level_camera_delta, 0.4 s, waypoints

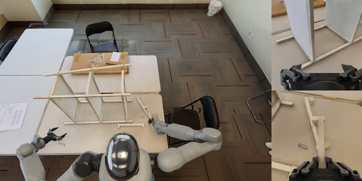R 155 1308 531, -12 82 57, 98 -1 22, 16. L -624 1238 391, 41 59 69, 86 -2 -50, 102. Camera 1387, 1 84 55, 100 -1 0

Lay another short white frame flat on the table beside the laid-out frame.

R448494452500452500484
